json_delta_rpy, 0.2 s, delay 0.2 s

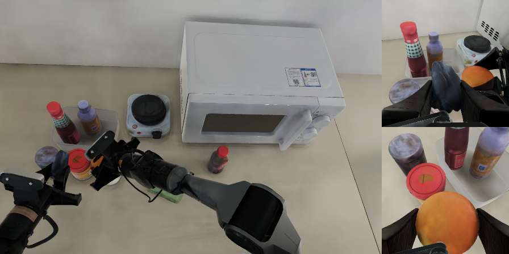R 316 141 114, 40 56 -72, 80 -60 -2, 68. L 261 229 190, 88 -22 -43, -25 -97 0, 28. Camera 0 -4 881, 48 -11 -87, -5 -99 10

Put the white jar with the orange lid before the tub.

{"right": {"position": {"x": -0.2, "y": -0.4, "z": -5.0}, "rotation": {"roll": -0.5, "pitch": 0.1, "yaw": 0.2}, "grip": 0.28}, "left": {"grip": 0.00}}
